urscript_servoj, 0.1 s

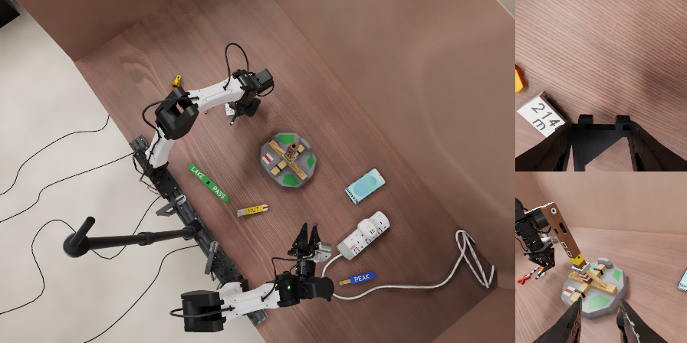R joints -27 67 33 2 -71 -11, 309 -225 223, 68 71 -19, 63 -70 -34, 24. L joints -2 122 91 -62 -2 -28, 392 252 41, -5 4 -100, 47 -88 -5, 42. Camera 181 -132 1406, 8 12 -99, 81 -58 0
servoj([-0.4643, 1.1613, 0.5837, 0.0299, -1.2336, -0.1872]) # right
rq_move(191) # right
servoj([-0.0360, 2.1282, 1.5921, -1.0826, -0.0344, -0.4969]) # left
rq_move(144) # left

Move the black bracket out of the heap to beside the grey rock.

servoj([-0.1024, 2.1245, 1.5779, -1.0604, -0.0085, -0.5980]) # left
rq_move(170) # left
